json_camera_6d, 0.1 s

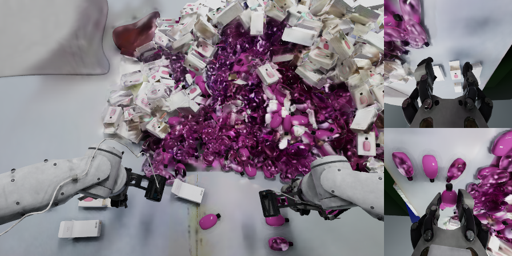R 305 220 698, 0 43 90, -10 -90 43, 37. L -196 195 693, 0 43 90, -19 89 -42, 66. Camera 805, 0 -43 -90
{"right": {"position": [0.305, 0.220, 0.698], "rotation": [-0.995, 0.089, -0.043, -0.098, -0.896, 0.433], "gripper": 0.037}, "left": {"position": [-0.196, 0.195, 0.693], "rotation": [0.981, 0.174, -0.085, -0.194, 0.885, -0.423], "gripper": 0.066}}

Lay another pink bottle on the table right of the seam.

{"right": {"position": [0.351, 0.221, 0.716], "rotation": [-1.000, 0.001, 0.009, 0.004, -0.902, 0.433], "gripper": 0.030}, "left": {"position": [-0.126, 0.191, 0.695], "rotation": [0.970, 0.220, -0.107, -0.244, 0.875, -0.418], "gripper": 0.067}}
